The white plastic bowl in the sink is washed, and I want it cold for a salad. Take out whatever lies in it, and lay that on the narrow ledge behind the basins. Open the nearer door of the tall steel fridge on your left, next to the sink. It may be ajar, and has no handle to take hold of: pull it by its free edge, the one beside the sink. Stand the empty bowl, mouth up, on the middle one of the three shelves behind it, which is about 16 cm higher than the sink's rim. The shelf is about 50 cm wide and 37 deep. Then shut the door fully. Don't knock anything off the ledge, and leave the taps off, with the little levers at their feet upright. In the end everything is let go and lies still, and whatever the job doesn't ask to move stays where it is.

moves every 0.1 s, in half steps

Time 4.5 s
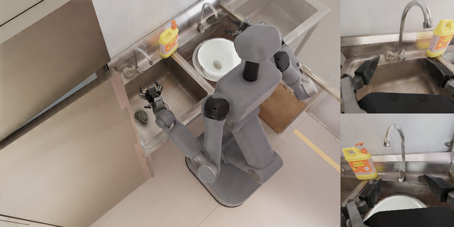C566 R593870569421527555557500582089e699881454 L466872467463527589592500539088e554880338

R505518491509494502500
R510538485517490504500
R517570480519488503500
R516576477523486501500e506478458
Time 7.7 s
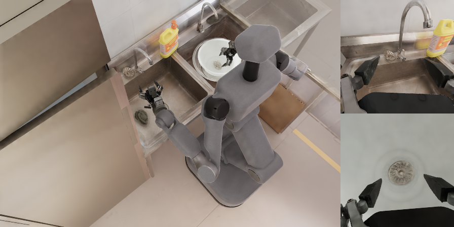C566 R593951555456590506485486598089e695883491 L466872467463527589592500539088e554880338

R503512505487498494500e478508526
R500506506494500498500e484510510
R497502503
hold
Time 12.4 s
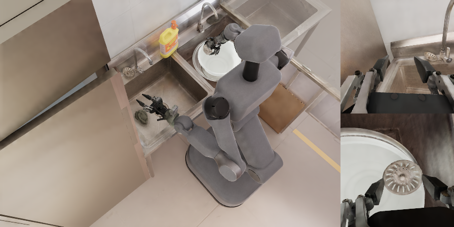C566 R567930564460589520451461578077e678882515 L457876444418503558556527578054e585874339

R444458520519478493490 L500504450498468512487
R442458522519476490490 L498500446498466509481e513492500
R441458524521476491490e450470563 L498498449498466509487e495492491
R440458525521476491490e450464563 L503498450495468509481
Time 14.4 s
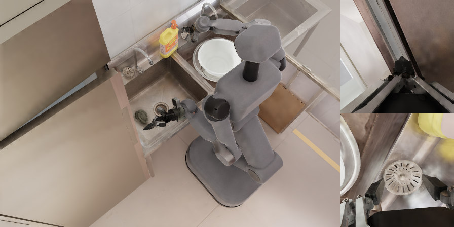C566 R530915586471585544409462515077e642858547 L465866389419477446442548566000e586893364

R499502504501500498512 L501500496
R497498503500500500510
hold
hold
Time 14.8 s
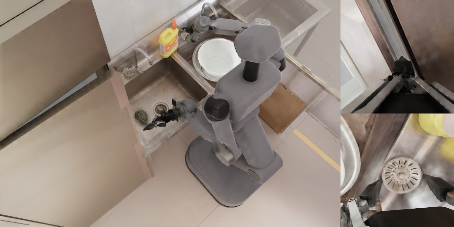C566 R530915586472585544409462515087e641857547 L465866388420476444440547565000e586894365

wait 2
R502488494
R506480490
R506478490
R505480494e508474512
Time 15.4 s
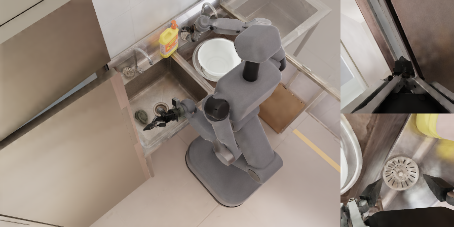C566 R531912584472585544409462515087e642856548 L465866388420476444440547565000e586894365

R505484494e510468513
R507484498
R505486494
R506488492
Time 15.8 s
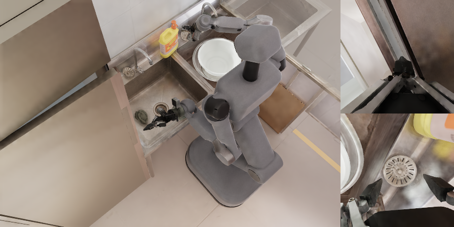C566 R532909583472585544409462515087e643852550 L465866388420476444440547565000e586894365

R505490494e505474509
R503494497e505476509
R503496503
hold
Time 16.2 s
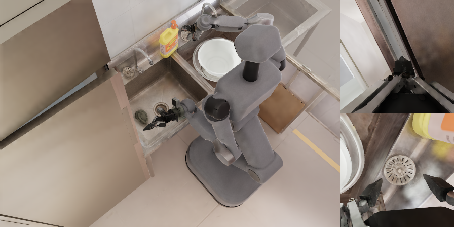C566 R532908583472585544409462515087e644849551 L465866388420476444440547565000e586894365

hold
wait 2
R514498483503504503500 L488500490
R524492468506508505500 L477500481
R535494449506508505500 L465498473
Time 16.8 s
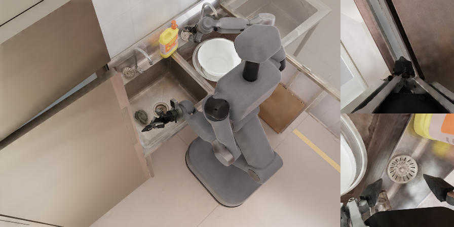C566 R535906580471583548411459518087e647849550 L462866386420476444440547565000e585894364

R539492444508510506500e534492500 L462498471
R537494447507510511500e537494497 L460498467
R530494452507510514500 L459500468
R520498464506512521500 L462498468
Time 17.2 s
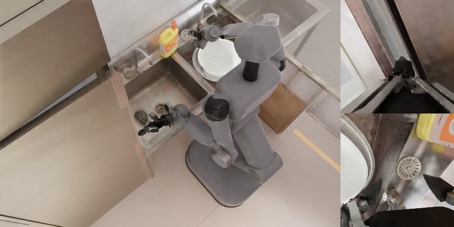C566 R541904572469578555416451523087e653849550 L455866380420476444440547565000e581894362

R511504468504512527500 L462498468
R508506475505512531500e548620431 L473498467498498499500
R505510475502512535500 L486498467
R508518472496512536500 L505500463497500497500e508474460
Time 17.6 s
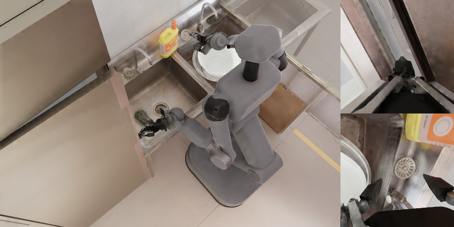C566 R541903568456564563434430526087e663868536 L450866373421477444440548564000e579893359

R511512481499514536500e547612385 L521500460494502498500e522458446
R511508481499512536500e548596381 L535498456491502495500
R515510479496510536500 L542498444490502494500
R521504484493508536500 L545498441488502493500
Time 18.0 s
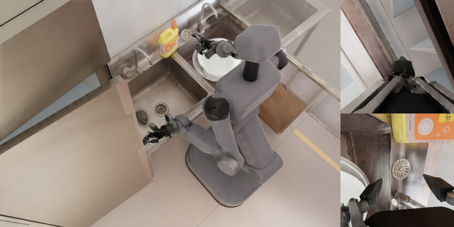C566 R542902565445550566457415529087e672885515 L456866364419476447443553563000e587881348

R526500485493506536500 L546498442486502491500
R532492490494506535500e554538373 L545498441486504491500e544398432
R533494489492504535500e546540358 L542498441486504491500e534388432
R542490491488504537500 L540496440484504491500
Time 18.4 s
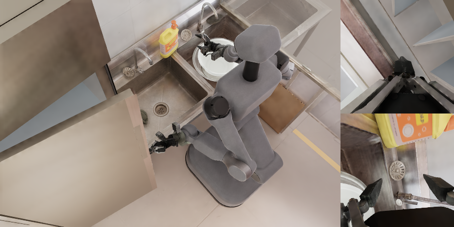C566 R544899562435538565479408532087e681891496 L463866354416476451448560560000e596865337

R549486494487502534500 L539498441485504493500
R555476497486498532500e548490399 L537500437485502493500
R559474498483496530500e546484405 L536500436485502490500e517388467
R566468503480496527500 L535500433485502490500e507384467
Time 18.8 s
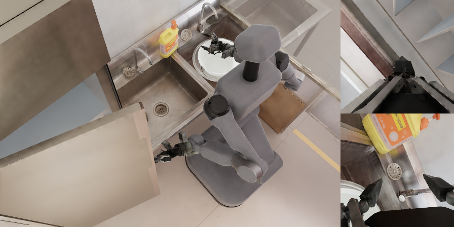C566 R554893559423527558503411545087e692888475 L471866341413476456453568556000e603842331

R566464503479494524500 L534500435484504491500
R569460505480496520500 L531502435484504491500
R569460505480496517500 L531502432484502491500
R566458503479494516500 L529502428484502491500e496418492
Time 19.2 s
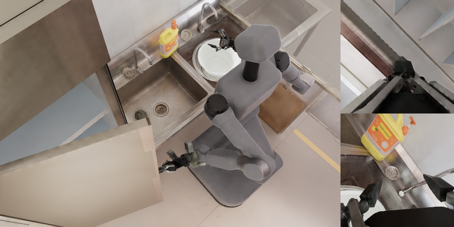C566 R565884558416523549514421560087e700882466 L477866329411476461458576550000e605824329

R567458504478494513500 L528504429484504491500e491424492
R566458503480496512500 L526504428484504491500
R566458503480496512500 L524502428482502493500
R564458502478498510500 L523502426482502493500
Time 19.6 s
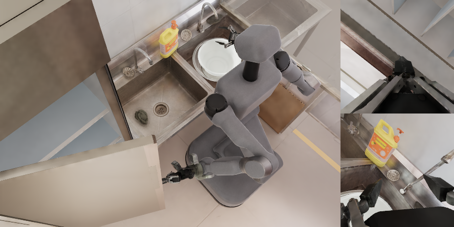C566 R575876556411521541517433572087e704877461 L481866318409476466462581544000e604813328

R566460503479500509500 L522502424485502493500
R562458500479500509500 L520502423485502493500
R564458499479502509500 L519502425484502494500
R564458499482504509500 L516502428484502494500
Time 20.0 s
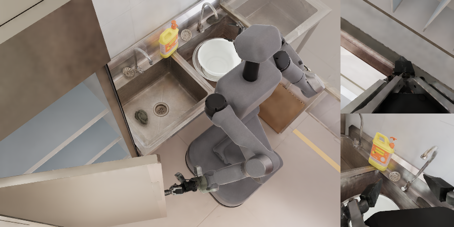C566 R587867555409521536521448583087e706874456 L485866305407476471466586537000e603808328

R562458497484506510500 L515502429484502494500e503498503
R560458493483508511500 L513500435485502496500e506504502
R560458491484508513500e497484451 L510500438487500497500
R560458488487512515500 L508500447490500497500
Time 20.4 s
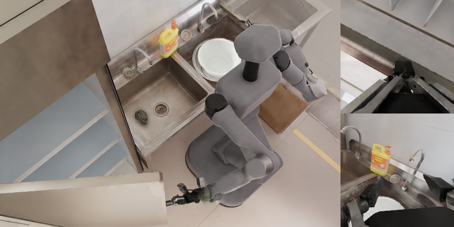C566 R599857553409515538530463588087e706871447 L487866292406477476470591529000e603808328

R554464488488514514500 L505500457491502498500
R535476490492508509500 L503500474494502498500
R529480490496508507500 L502500476494500498500
R527480489497510510500 L502500479e506508502
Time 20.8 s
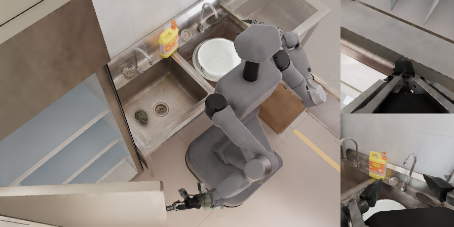C566 R606851551410510543539470587087e702871437 L488866287405477478472592526000e602808327

R526482491497510510500 L502500479e507510504
R521486491498506509500 L503500481496498499500
R514490493499504504500e505476475 L502500488
R512492495500504503500e509470476 L502500488
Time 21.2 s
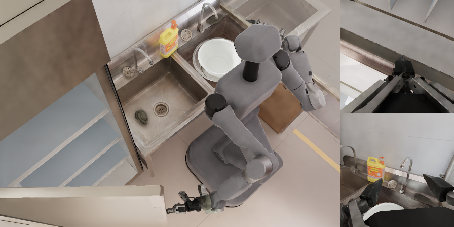C566 R610848549412505547544474586087e700869430 L488866284405477479472593524000e603809328

R511496493500504503500 L502500488
R512494495499506504500 L502500488497500500500
R512492495499506507500 L502500488
R512490495500504506500e505470475 L500500487
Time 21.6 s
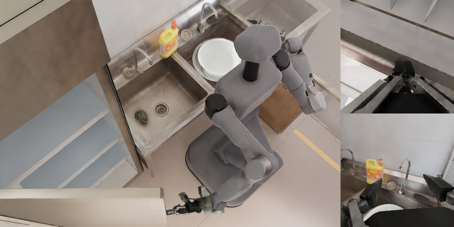C566 R612846548413502550548476584087e699867426 L488866283405477479472593523000e602810327

R511494496499504504500e515462482 L501500490
R504504495 L500500494
R500504497
hold
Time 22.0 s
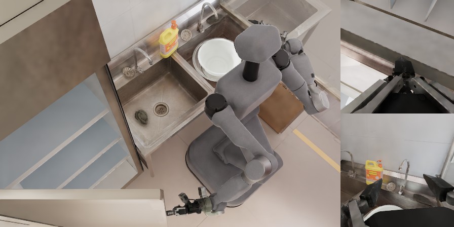C566 R613846548414501551549477584087e700863424 L488866282405477479472593523000e602810327

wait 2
L502508528497508497500
L504514558494516495500
L506516552495512496500
L506514555497512497500
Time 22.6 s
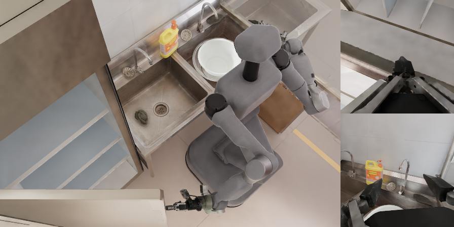C566 R613846548414501551549477584087e700863424 L489868290403478488476595522000e603810328

L507518569498516496500
L508522572498518496500
L508520572497518495500e514502509
L509522573500516494500e514500509
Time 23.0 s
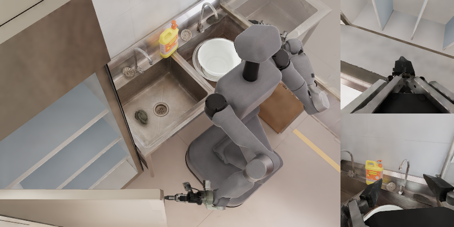C566 R613846548414501551549477584087e700863424 L490872304402481500482596522000e604810329

L509520573501516496500
L508522575500518494500
L510522571500518494500
L510522571500518494500
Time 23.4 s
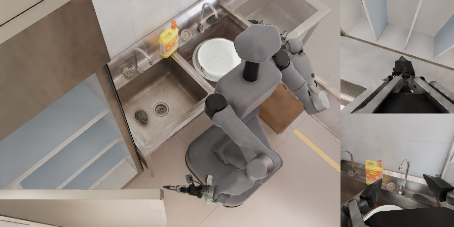C566 R613846548414501551549477584087e700863424 L491876317402484511487597523000e605809329

L510522571501518493500
L510522571501518493500
L512522573504518493500
L512524573504518493500
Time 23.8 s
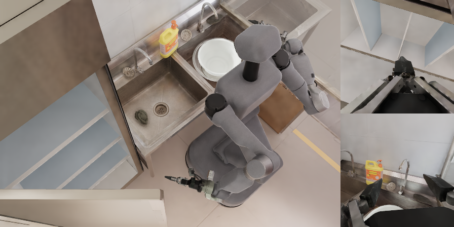C566 R613846548414501551549477584087e700863424 L494881333404489525495597524000e604808329

L513524574504518493500
L513524574504518493500
L513524574504518493500
L515522573504520493500
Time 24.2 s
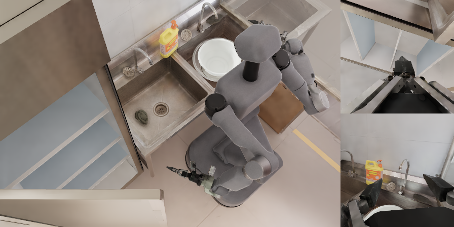C566 R613846548414501551549477584087e700863424 L496885345407493535502597525000e602808328

L518522572504520493500
L518522572504520493500
L519522574505520491500e473496485
L518522575505520491500e472498484
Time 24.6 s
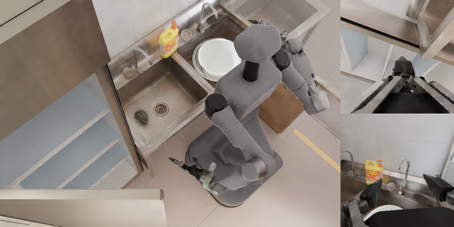C566 R613846548414501551549477584087e700863424 L499890361413498550512596526000e598808325

L521520575504520493500
L520520572504520493500
L520518572505520491500
L522518573506520492500
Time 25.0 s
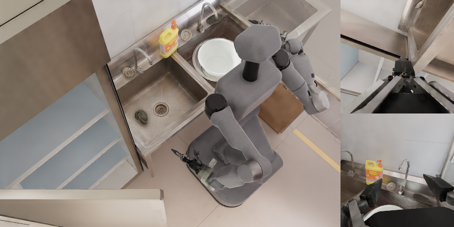C566 R613846548414501551549477584087e700863424 L503894373420501560520595526000e594809323

L523516575505522494500
L523516575504522493500
L523514575504522493500
L525512573504522493500
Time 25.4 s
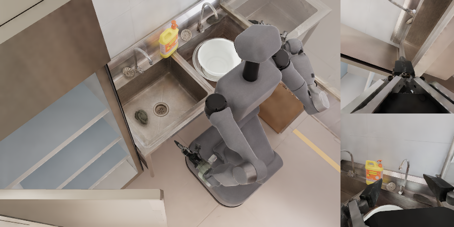C566 R613846548414501551549477584087e700863424 L508898388431504572529593523000e589811321

L526510574504522493500
L528510573502522494500
L529508574502522494500
L528508573502522494500
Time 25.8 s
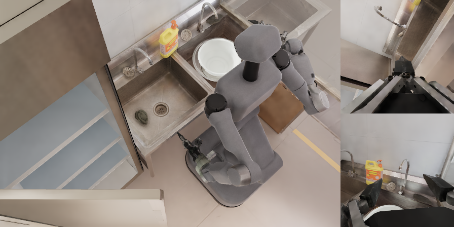C566 R613846548414501551549477584087e700863424 L513901402443506582537591518000e583813318

L529506574502522494500e452512486
L529504574502524494500e448512485
L532504574501524496514
L532502574500524497505
